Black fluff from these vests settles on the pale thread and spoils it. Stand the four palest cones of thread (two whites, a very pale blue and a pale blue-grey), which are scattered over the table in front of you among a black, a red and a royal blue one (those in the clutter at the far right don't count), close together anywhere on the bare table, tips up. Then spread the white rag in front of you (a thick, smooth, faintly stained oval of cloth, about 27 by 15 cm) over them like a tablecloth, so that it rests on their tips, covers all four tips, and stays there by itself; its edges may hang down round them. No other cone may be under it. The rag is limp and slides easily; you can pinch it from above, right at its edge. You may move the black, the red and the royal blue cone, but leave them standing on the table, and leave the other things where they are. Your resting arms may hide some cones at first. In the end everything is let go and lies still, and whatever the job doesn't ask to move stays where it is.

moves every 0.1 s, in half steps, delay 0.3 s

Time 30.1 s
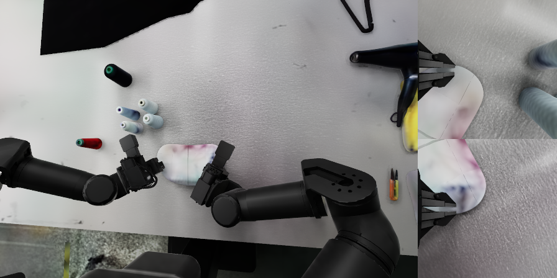C580 R483696235506599514590501456009e553605224 L423696236498600503589500546009e357593235

R488442505527490502491 L512442503526512510491
R485446495522482502491 L521446494524520511491
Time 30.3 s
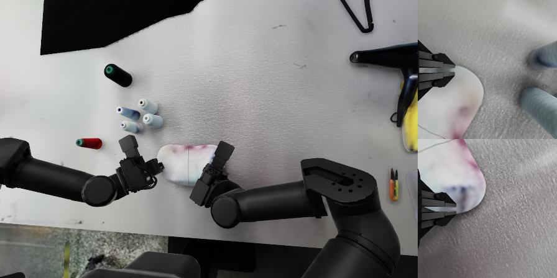C580 R483693234507599513590499457009e554604224 L423693235497600503589501546009e357592236

R478448496520474504491 L522448496520526510491
R487438502515480505491 L516438501513520506491
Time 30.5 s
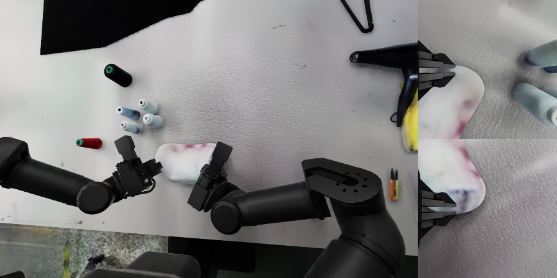C580 R482686235506597524591504460009e554603225 L424687236494599514590499543009e360590239

R496430499508486507491 L508428502507512504491
R499434504507494506491 L505434504504506501491
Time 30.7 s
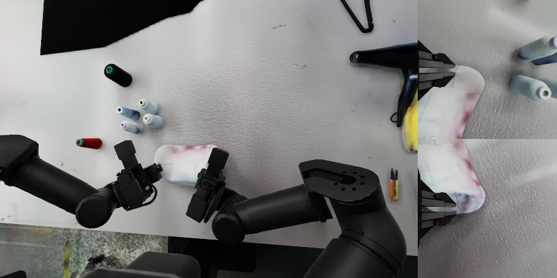C580 R479681235502595532595509469009e555601225 L427681236492597521594500535009e365588242

R501446504503498503491e513466506 L505446504
R499470504e504478507 L501470504
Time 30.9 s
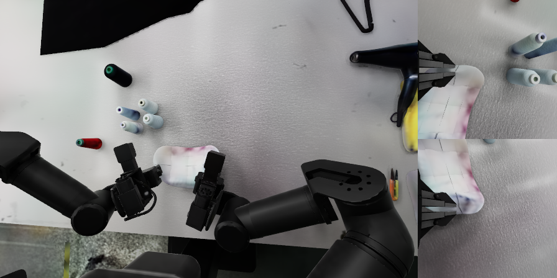C580 R479674235498594534596512475009e557598225 L427674235491597524595501531009e367584244

R501488504 L501488504
L499498502
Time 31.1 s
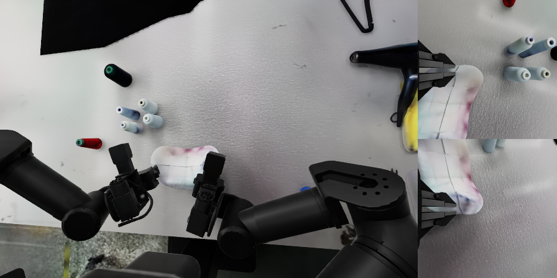C580 R479669235496594535596513475009e558595226 L428669235492597524595501530009e367580245

hold
hold
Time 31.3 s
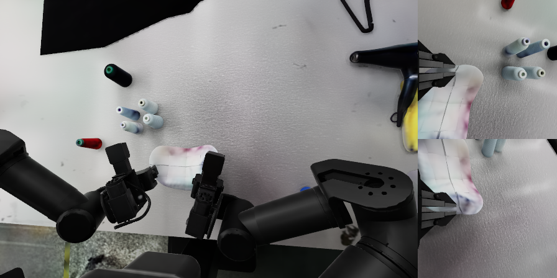C580 R479668235496593535596513476009e559593226 L428668236492597525595500530009e367579245

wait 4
R496484505 L496482505
R491468510 L491466508
R481436522501496502491 L487436515502498499491
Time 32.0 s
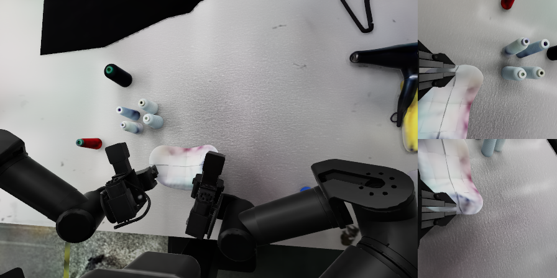C580 R479667235496593535596513476009e559593226 L428668236492597525596500530009e366579245

R475414528501494502491 L480416517502496499491e461428482
R461398547504492501491 L473402529502492499491e440416463
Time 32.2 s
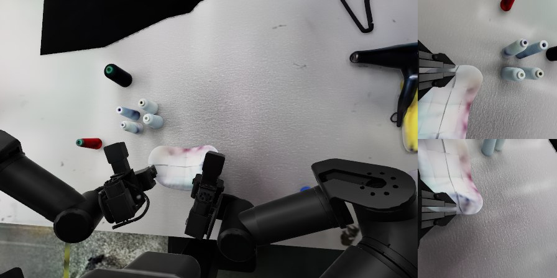C580 R479665236497594535596512475009e559592227 L427665236492597524596501530009e364576244

R449398558504490501491 L463396541502492499491
R431410578506488502491 L449410554505488497491
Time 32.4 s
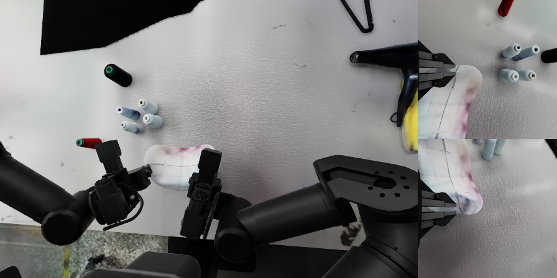C580 R477657237496594533597512477009e558587229 L424657237491597523595501531009e360570242

R423428590506488500491e438422555 L438424563505484497491
R414452602505486497491e423428556 L426448568502482499491e425466409
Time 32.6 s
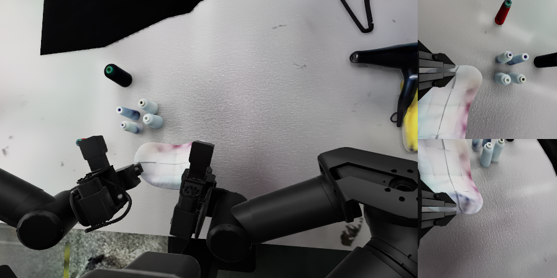C580 R473648242496595532597511480009e556581233 L420647240490597522594502534009e352563236

R410470607506484493491 L422466573505482497491e439480417
R408488606504486495491 L416482571504480499491
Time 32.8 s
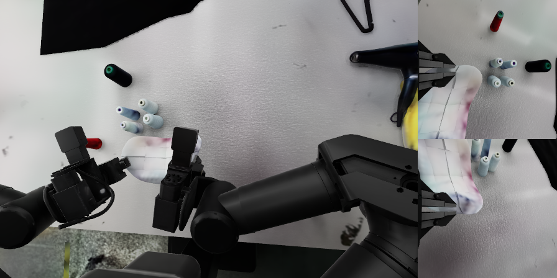C580 R465641249495595531598510484009e550574238 L413640245489597522592502538009e342558227

R407496604502486494491 L417490569502480501491
R409500602502486494491e399476531 L417492569500480500491
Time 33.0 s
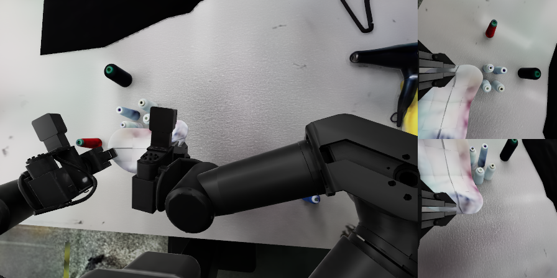C580 R456639260496594532599508490009e542569243 L406636253488597523590500543009e336556219

R407500602502488494491e395482525 L417494569500480500491
R421508589502490492491 L426502559500482500491
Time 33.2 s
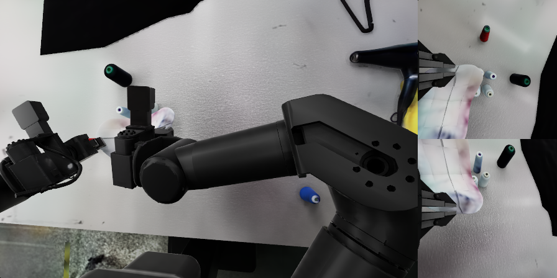C580 R447639270496595532600505496009e533567247 L398635260487596523587500549009e331556212

R430514573502490494491 L438508548500484500491
R455532545501494498491 L462528530500490500491
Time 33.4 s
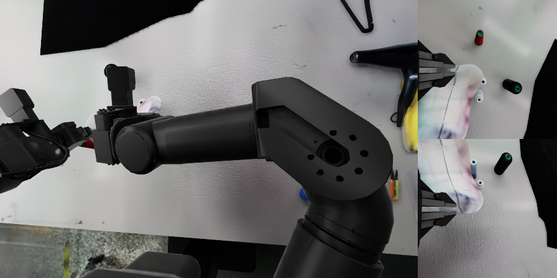C580 R438639280497595532600503501009e522566249 L389634267486597522584500555009e329558209

R478548525e470542502 L481546515
R494560507e488552499 L492560500
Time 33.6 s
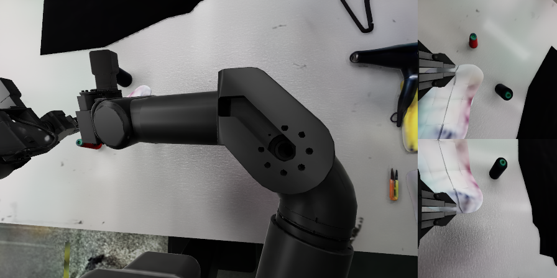C580 R430640288497595533600501506009e514566251 L383634272484596521580500559009e328558207

R495558496 L497562497
R499552496496504499491 L493556494496494499491
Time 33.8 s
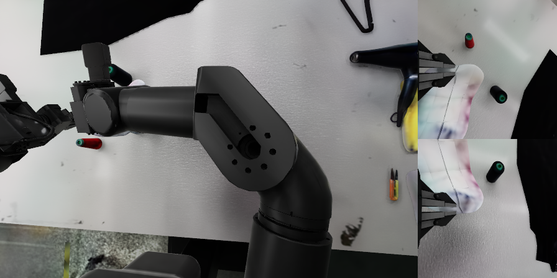C580 R428645291498594533600500506009e510569251 L381638274484596522579499561009e329559208

R507548498496508499491 L490552491492490498491
R509544498492512500491 L488546490491486495491
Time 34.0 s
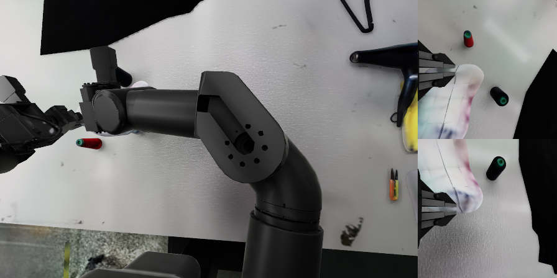C580 R428650291497594533600501506009e509573251 L381643275484596522579499561009e329560209

R513542500489514501491 L488544490490484493491
R510536501489512501491e497538495 L488540490488486490491
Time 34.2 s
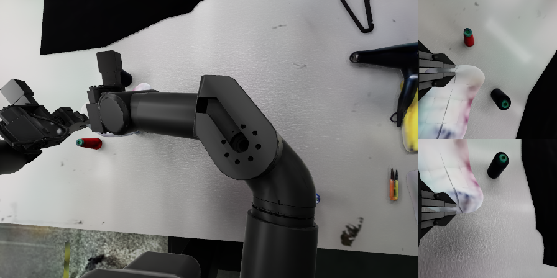C580 R429655291499595532600500503009e508575250 L380648274485597519577499564009e330561210

R506532500487510500491e495538494 L489534495490488491491
R500518500491506502491 L494518498495494496491
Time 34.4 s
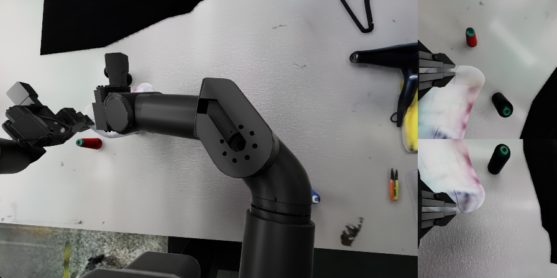C580 R430659291500596528600500498009e507578250 L379652273487598515573500568009e330562211

R496506499 L499508498
R494500498 L501504498
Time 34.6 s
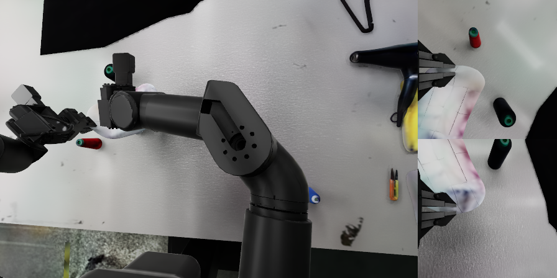C580 R431662291502597524600500494009e507581250 L378656273489599511570500572009e330563211

R496500499 L501504498
R496500499
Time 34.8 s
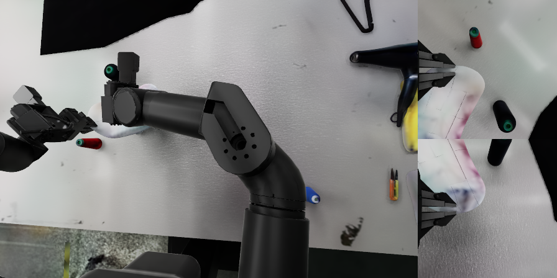C580 R432663291502597523600500493009e507583249 L377656273490599510569500572009e330563212

R496498499
hold
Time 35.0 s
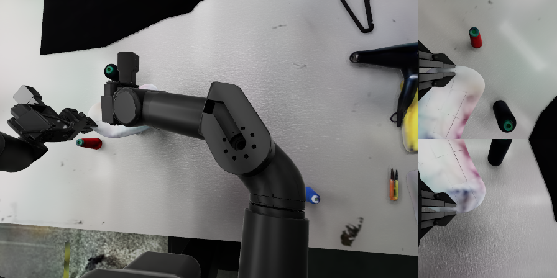C580 R432663291502597523600500493009e507583249 L377656273490599510569500572009e330563212

hold
hold
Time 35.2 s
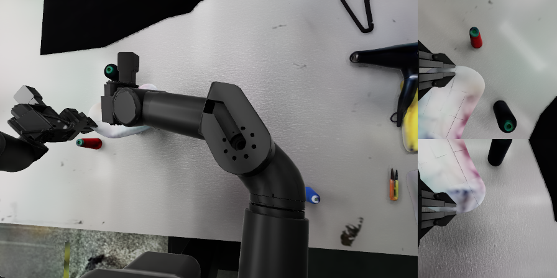C580 R431663291501597523600500493009e507583249 L377657272490599510569500572009e330563212

hold
hold
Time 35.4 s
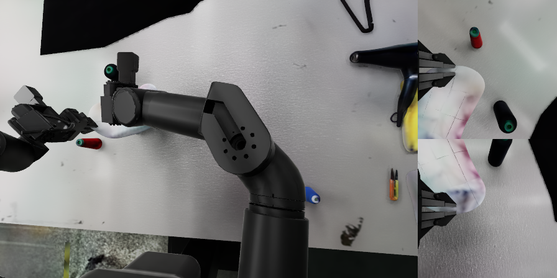C580 R431663291501597523600500493009e507583249 L377657272489599510569500572009e330563212

R500500500500500500521 L500500500500500500521
R500500500500500500521 L499500502500500500521
R504480499500500500525 L496478499500500500524
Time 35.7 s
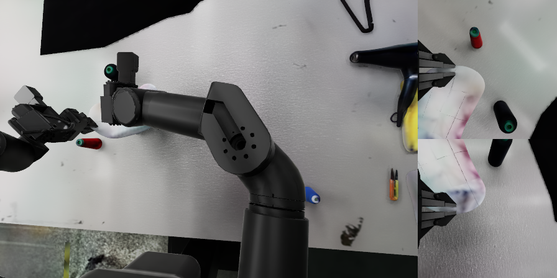C580 R431663291501597523600500493009e507583249 L377657272489599510569500572009e330563212

R509458498500500500513 L495458494500500500513
R520428496502500501519 L494428486502500499519e477506451
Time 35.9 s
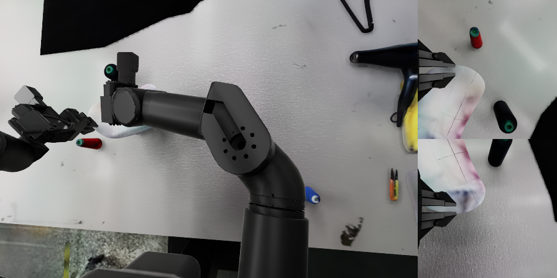C580 R431663291501597523600500493024e507582249 L377657272489599510569500572024e330563212

R529410488502500501514 L491410474502500499515e471510435
R527424485502500501514 L494424477502500499515
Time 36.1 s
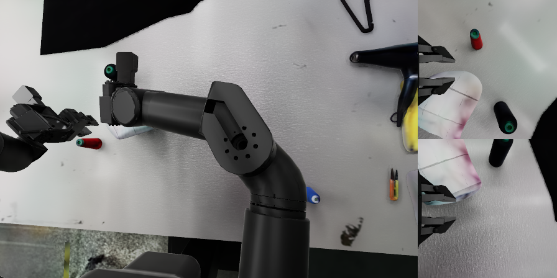C580 R432659291501598522600500494035e509581250 L377653271489599509570501572035e329563209

R521448485502500501508 L499444483502500499508
R511476491500500500505 L501472490
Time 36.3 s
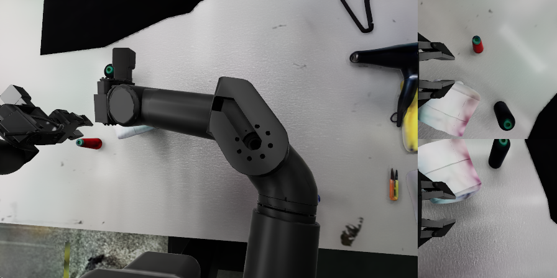C580 R435651289501598522600500493047e513577250 L375645268489599508570502572047e327564204

R504490499 L500488500
R504498501
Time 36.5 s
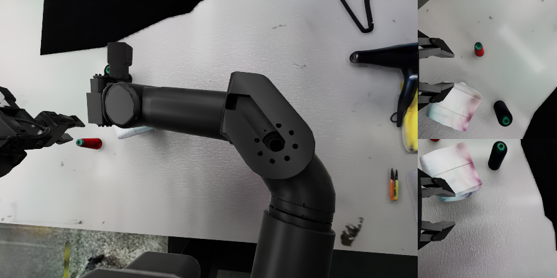C580 R437645287501597523600500493053e516575250 L375639266489599509570501572053e325565200

R504498501
hold
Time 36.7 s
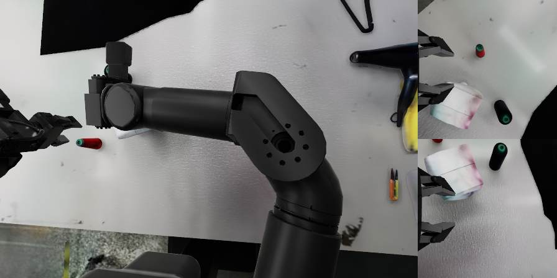C580 R437644287501597523600501493054e517574250 L375638266489599509570501572054e325565199

hold
hold
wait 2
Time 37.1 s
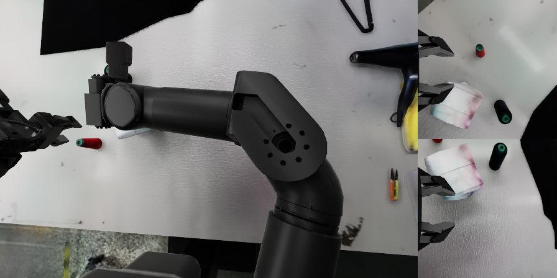C580 R437644287501597523600500493054e517574250 L375638266489599509570501572054e325565199

hold
hold
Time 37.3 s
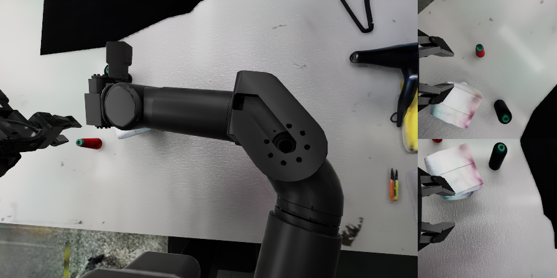C580 R437644287501597523600500493054e518574250 L375638266489599509570501572054e325565199

hold
hold
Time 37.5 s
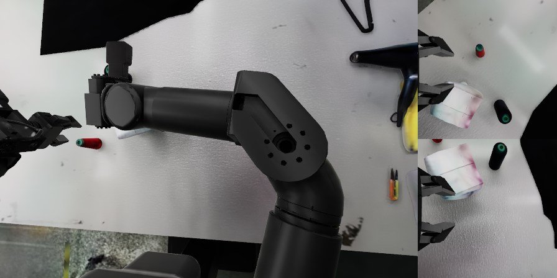C580 R437644287501597523600500493054e518574250 L375638266489599509570501572054e325565199

hold
hold
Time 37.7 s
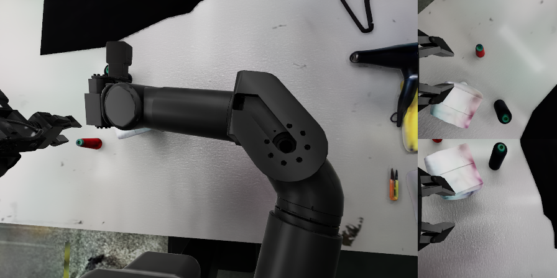C580 R437644287501597523600500493054e518574250 L375638266489599509570501572054e325565199

hold
hold
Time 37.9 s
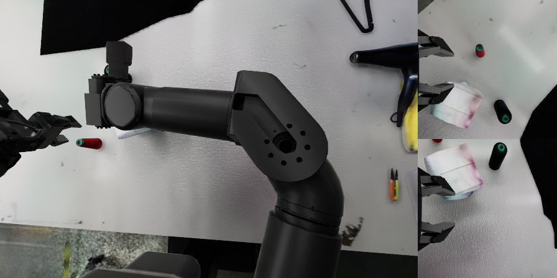C580 R437644287501597523600500493054e518574250 L375638266489599509570501572054e325565199

hold
hold
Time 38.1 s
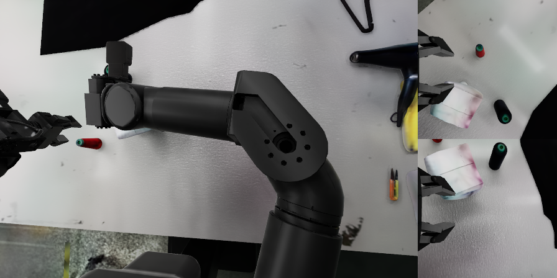C580 R437644287501597523600500493054e518574250 L375638266489599509570501572054e325565199

hold
hold
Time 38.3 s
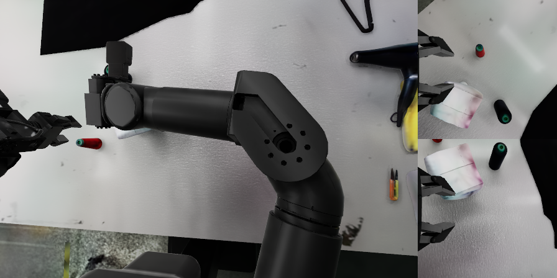C580 R437644287501597523600500493054e518574250 L375638266489599509570501572054e325565199

done
